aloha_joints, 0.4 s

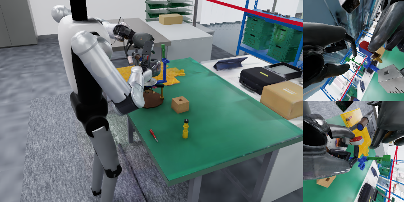R joints -31 -14 61 -93 -26 -28 10, 399 13 264, 9 99 -13, 99 -10 -10, 16, tips 64 135 60, 40 128 141, 26 99 68, 2 107 72, -20 113 68. L joints -64 25 -76 -106 -76 -29 -4, 437 47 294, 79 -5 -61, 1 100 -7, 27, tips 50 -125 89, 6 -129 146, -8 -97 68, -29 -99 69, -49 -97 67. Camera -161 -1176 768, 38 77 -51, 90 -44 0
[-1.125, 0.436, -1.326, -1.858, -1.318, -0.505, -0.062, 0.28, 0.050, -0.125, 0.089, 0.006, -0.129, 0.146, -0.008, -0.097, 0.068, -0.029, -0.099, 0.069, -0.049, -0.097, 0.067, -0.542, -0.252, 1.072, -1.631, -0.450, -0.487, 0.170, 0.16, 0.064, 0.135, 0.060, 0.040, 0.128, 0.141, 0.026, 0.099, 0.068, 0.002, 0.107, 0.072, -0.020, 0.113, 0.068]

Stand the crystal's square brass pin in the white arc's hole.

[-1.124, 0.437, -1.326, -1.858, -1.319, -0.504, -0.062, 0.33, 0.050, -0.125, 0.088, 0.006, -0.128, 0.146, -0.008, -0.097, 0.068, -0.029, -0.099, 0.069, -0.049, -0.097, 0.067, -0.462, -0.182, 1.003, -1.590, -0.308, -0.444, 0.132, 0.00, 0.064, 0.135, 0.060, 0.040, 0.128, 0.141, 0.026, 0.099, 0.068, 0.002, 0.107, 0.071, -0.020, 0.113, 0.068]
